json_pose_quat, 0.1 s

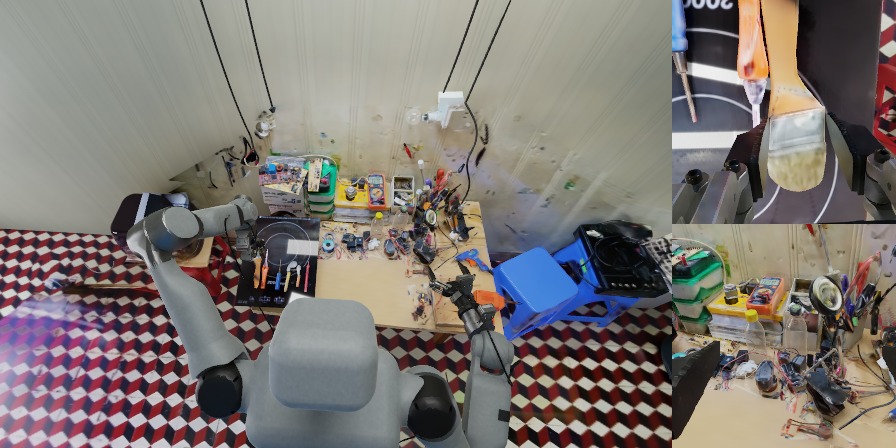R 421 -334 325, 93 26 -27, 26 -97 -4, 100. L 500 320 126, 3 1 -100, -6 100 1, 37. Camera -89 -25 1337, 53 4 -85, 7 -100 0
{"right": {"position": [0.421, -0.334, 0.325], "rotation": [0.094, -0.792, -0.093, -0.596], "gripper": 0.100}, "left": {"position": [0.500, 0.320, 0.126], "rotation": [0.015, -0.030, 0.999, 0.006], "gripper": 0.037}}

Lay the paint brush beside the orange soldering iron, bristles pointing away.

{"left": {"position": [0.506, 0.346, 0.115], "rotation": [0.019, 0.000, 1.000, 0.001], "gripper": 0.034}}
